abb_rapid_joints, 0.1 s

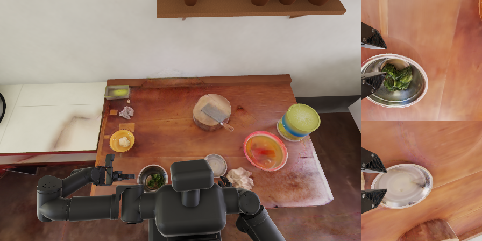R joints 70 -29 2 -136 45 17 3, 195 -243 99, 73 14 -67, 67 -36 65, 28. L joints -10 106 -56 -121 109 26 -10, 220 332 143, 16 -51 -84, -3 -86 51, 42. Camera -106 47 1472, 47 -3 -88, -4 -100 1
T_ROB_R: MoveAbsJ [69.6,-29.2,2.4,-135.5,45.5,16.6,3.2], vmax, fine, tool0;
T_ROB_R: g_MoveTo 28.0;
T_ROB_L: MoveAbsJ [-10.4,105.7,-56.5,-120.8,109.4,25.8,-10.4], vmax, fine, tool0;
T_ROB_L: g_MoveTo 41.6;

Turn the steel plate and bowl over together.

T_ROB_R: MoveAbsJ [68.2,-30.1,5.4,-133.3,51.2,18.1,2.8], vmax, fine, tool0;
T_ROB_R: g_MoveTo 27.1;
T_ROB_L: MoveAbsJ [-9.6,103.7,-56.5,-118.5,108.9,27.4,-12.1], vmax, fine, tool0;
T_ROB_L: g_MoveTo 40.6;
